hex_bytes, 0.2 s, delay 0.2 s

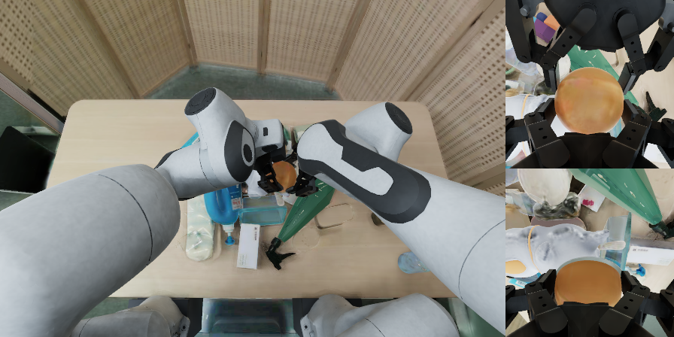R 96 706 256, -48 88 -1, 1 0 -100, 75. L 64 698 259, 48 87 -10, 2 -13 -99, 74. Camera 905, 0 93 37, 100 0 0

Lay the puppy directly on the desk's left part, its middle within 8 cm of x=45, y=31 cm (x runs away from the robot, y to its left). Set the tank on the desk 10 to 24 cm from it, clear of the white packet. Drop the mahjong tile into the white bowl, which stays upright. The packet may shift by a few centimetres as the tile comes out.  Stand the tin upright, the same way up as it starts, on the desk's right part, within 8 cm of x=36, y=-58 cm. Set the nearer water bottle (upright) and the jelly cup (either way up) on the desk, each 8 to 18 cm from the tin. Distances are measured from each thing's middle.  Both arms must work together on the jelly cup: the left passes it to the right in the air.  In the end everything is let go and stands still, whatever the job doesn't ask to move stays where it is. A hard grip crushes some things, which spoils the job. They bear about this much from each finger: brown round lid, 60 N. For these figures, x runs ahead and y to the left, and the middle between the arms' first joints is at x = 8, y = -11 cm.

80080080080080080096E80080080080080080089D
